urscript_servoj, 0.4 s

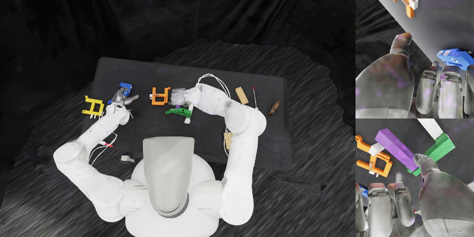R joints 106 -12 -53 74 -106 -23 18, 494 -19 123, 26 -3 -96, -25 -97 -4, 39, tips -48 -72 200, -45 -119 200, -24 -78 98, -3 -82 92, 18 -87 80. L joints 59 -55 2 82 -51 -31 -27, 566 264 69, 47 -52 -72, 56 80 -22, 71, tips -54 54 200, -54 137 200, -25 75 101, -5 78 96, 15 80 86. Camera 42 -27 1288, 30 1 -96, 2 -100 -1
servoj([1.8515, -0.2092, -0.9245, 1.2936, -1.8417, -0.4080, 0.3170]) # right
rq_move(150) # right
set_thumb([-0.048, -0.072, 0.200]) # right
set_index([-0.045, -0.119, 0.200]) # right
set_middle([-0.024, -0.078, 0.098]) # right
set_ring([-0.003, -0.082, 0.092]) # right
set_little([0.018, -0.087, 0.080]) # right
servoj([1.0242, -0.9564, 0.0386, 1.4387, -0.8876, -0.5385, -0.4726]) # left
rq_move(65) # left
set_thumb([-0.054, 0.054, 0.200]) # left
set_index([-0.054, 0.137, 0.200]) # left
set_middle([-0.025, 0.075, 0.101]) # left
set_ring([-0.005, 0.078, 0.096]) # left
set_little([0.015, 0.080, 0.086]) # left

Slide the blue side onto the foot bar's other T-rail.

rq_move(142) # right
servoj([1.0829, -0.9607, -0.0478, 1.4320, -0.8343, -0.6039, -0.5083]) # left
rq_move(57) # left
set_index([-0.053, 0.137, 0.200]) # left
set_little([0.015, 0.081, 0.086]) # left
